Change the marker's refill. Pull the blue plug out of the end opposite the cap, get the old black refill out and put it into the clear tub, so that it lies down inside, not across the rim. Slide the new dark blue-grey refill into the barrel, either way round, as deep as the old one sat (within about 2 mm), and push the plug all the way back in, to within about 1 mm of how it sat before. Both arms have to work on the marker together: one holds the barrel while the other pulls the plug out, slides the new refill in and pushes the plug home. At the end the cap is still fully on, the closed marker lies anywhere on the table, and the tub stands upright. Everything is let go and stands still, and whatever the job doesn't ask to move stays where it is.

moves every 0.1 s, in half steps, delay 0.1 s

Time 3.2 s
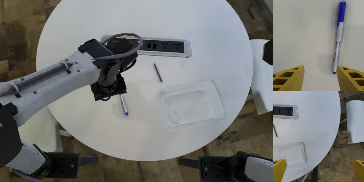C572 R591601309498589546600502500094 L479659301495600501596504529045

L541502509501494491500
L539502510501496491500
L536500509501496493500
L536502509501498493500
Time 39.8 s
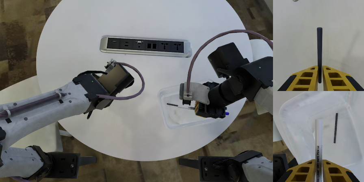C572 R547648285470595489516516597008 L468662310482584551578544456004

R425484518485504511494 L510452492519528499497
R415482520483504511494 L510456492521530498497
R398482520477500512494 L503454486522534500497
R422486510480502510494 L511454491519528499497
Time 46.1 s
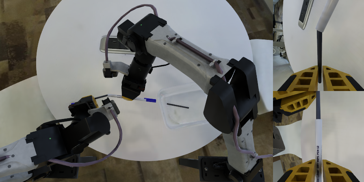C572 R492648294462576447510560579008 L465652295508562578534572440004

L501502497
L503504497
L503504497
L502506495
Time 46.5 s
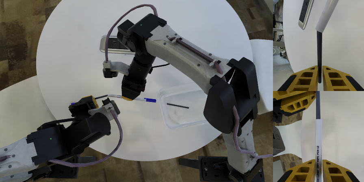C572 R492648293462576447510560579008 L465652294508562578534572440004

L502508495
L499504498500506506497
L498500501501512513497
L498496505501518519497
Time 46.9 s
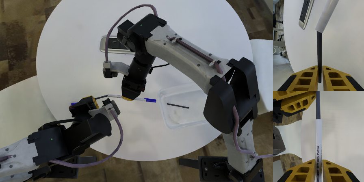C572 R492648293463576447510560579008 L465652294507561579534573440004

L496494506501520523497
L499492507499524524497
L501490508499524524497
L501490508499524524497
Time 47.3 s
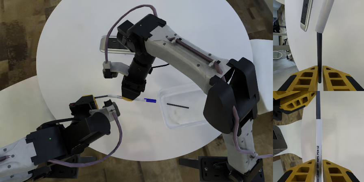C572 R492648293463576447510560579008 L465651295507560579521577440004

L501488508500524526497
L505486511500526530497
L507482512499530535497
L508486510500524526497
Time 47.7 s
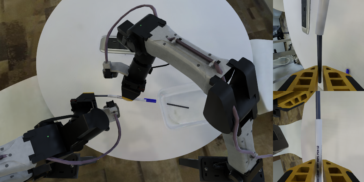C572 R492648293463576447510560579008 L465648297507561579504579439004

L507492506500516515497
L505498502499510507497
L503500503497506503497
L503500503
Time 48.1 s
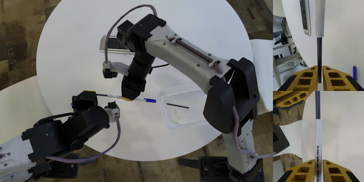C572 R492648293462576447509560579008 L466647297507561579493579440004

L503500501
hold
hold
hold
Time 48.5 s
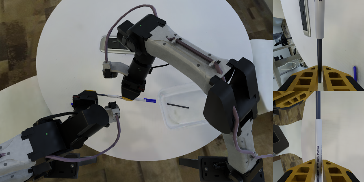C572 R492648293462576447509560579008 L466647298508562578491579439004

hold
hold
L504500500
R500500500 L510500498
R497498499 L523500497499502498497
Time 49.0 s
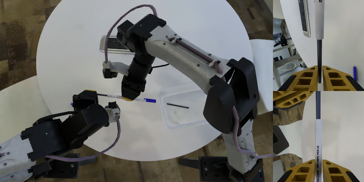C572 R492648293462576447509560579008 L466647298509562578491578438004

R497498499499500503494 L530500494
R496498500 L526498496
R496496500 L524498495
R497496497 L522498495
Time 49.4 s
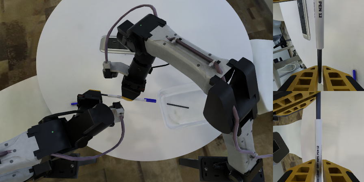C572 R492648293463576447510560579008 L470647298509563577490577438004

R497498497 L523498497
R497496497 L520498496
R497496497 L518498497
R497498497 L516498498504496498497
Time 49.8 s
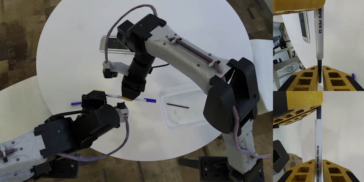C572 R492648293463576447510560579008 L473647297510564576490577437004

R499498498500500500494 L510498498504494498497
R500500500 L504498500504494500497
R502500499 L498498501504494500497
R503500501 L496498502505494502497
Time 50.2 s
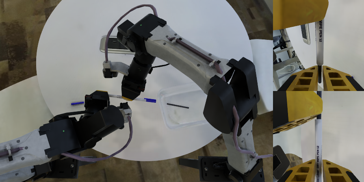C572 R492648293462576447510560579008 L475647297510564576490577437004

R502502499 L496498500505496502514
L496498500505496502514
L496498500505496502510
L497500499504496500500
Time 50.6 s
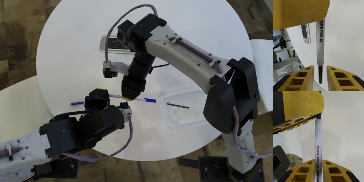C572 R492648293462576447510561579008 L475647297510563577491577437016

hold
hold
R504502498
R504502498
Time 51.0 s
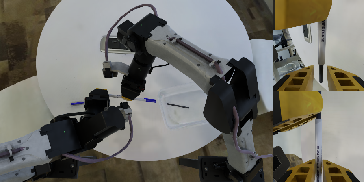C572 R492648293462576447509561579008 L475647297509562578492579439017

R504502498 L497504499
L497504499
L499504498
L499504498
L497504499
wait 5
L497504499
L475506502
L450508505
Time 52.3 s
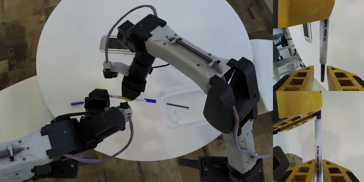C572 R492648293462575446510561579008 L474647297508562578492579439017

L435506505
L433502506
L458504504497506503500
L483506501497508503500
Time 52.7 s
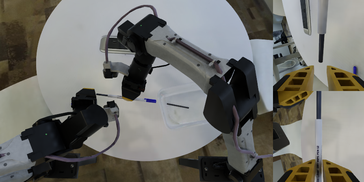C572 R492648293462576446510561579008 L464647298507561579494580440017

L499508498495508504483
L501506497496504502483
hold
hold
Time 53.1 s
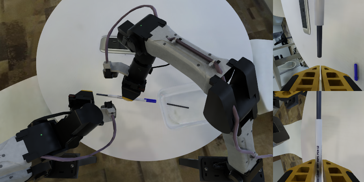C572 R492648293463576446510561579008 L463648298508561579492579439000

hold
hold
hold
hold
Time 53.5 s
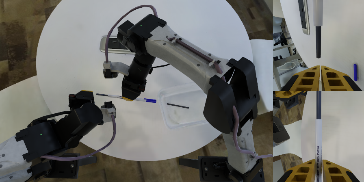C572 R492648293463576446510561579008 L463648298509562578492579439000

L516500498
L533500497
L548498495
L560484499505498496500
L560472503508496492500
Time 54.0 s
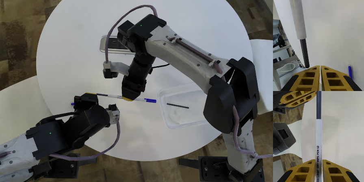C572 R492648293463576446510561579008 L467652297507565576487576436000

L556470505509494490500
L539472506509494490500
L525472509509492490500
L517472510508494492518
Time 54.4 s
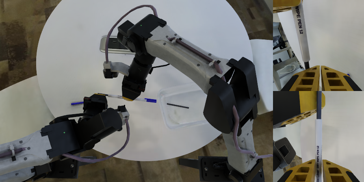C572 R493648293463576447510560579008 L472651296508565576487576436000

L519472509508494492518
L519472509508496492512
R497498493 L519470509510496492500
R497498493 L515472509508496494500
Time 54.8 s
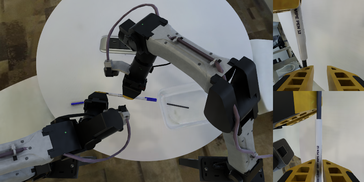C572 R493649295462576448510560580008 L473651296508565576488576436017

R497498493 L508478510507496495500
R497498493 L475484513506496498500
R496500491 L443490513504496498500
R496502491 L425494512
